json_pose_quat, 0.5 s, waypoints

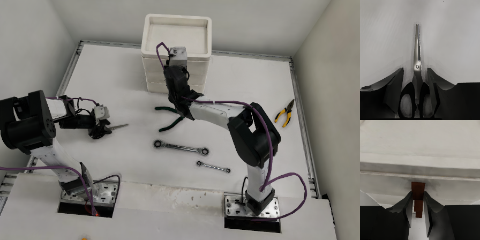R 464 26 210, 98 11 -17, 11 -99 -1, 18. L 272 299 19, 31 -74 -60, -92 -38 -1, 39. Camera -123 -25 896, 46 2 -89, 8 -100 2
{"right": {"position": [0.464, 0.026, 0.210], "rotation": [0.039, -0.764, -0.041, -0.643], "gripper": 0.018}, "left": {"position": [0.272, 0.299, 0.019], "rotation": [0.245, 0.741, -0.499, 0.377], "gripper": 0.039}}

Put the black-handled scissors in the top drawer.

{"right": {"position": [0.376, 0.021, 0.210], "rotation": [0.041, -0.764, -0.039, -0.643], "gripper": 0.000}, "left": {"position": [0.267, 0.300, 0.019], "rotation": [0.243, 0.744, -0.503, 0.366], "gripper": 0.000}}
